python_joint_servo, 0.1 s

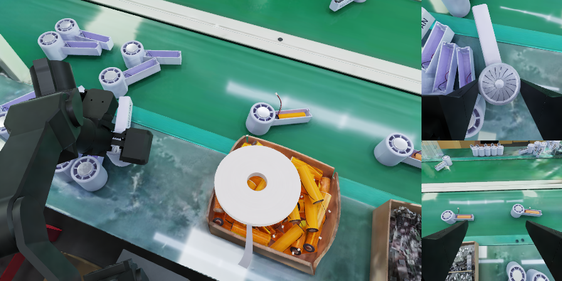R joints 0 70 73 -44 -1 1, 353 -311 279, 75 0 -66, -1 -100 -2, 86. L joints 41 79 48 -40 12 28, 239 473 78, 37 5 -93, 19 -98 2, 53. Camera 58 190 614, 43 18 -88, 38 -92 0
right.servo_j([-0.003, 1.229, 1.281, -0.776, -0.009, 0.018])
right.gripper.move(0.086)
left.servo_j([0.723, 1.385, 0.843, -0.699, 0.204, 0.488])
left.gripper.move(0.053)

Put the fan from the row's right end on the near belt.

left.servo_j([0.712, 1.363, 0.878, -0.751, 0.200, 0.475])
left.gripper.move(0.044)
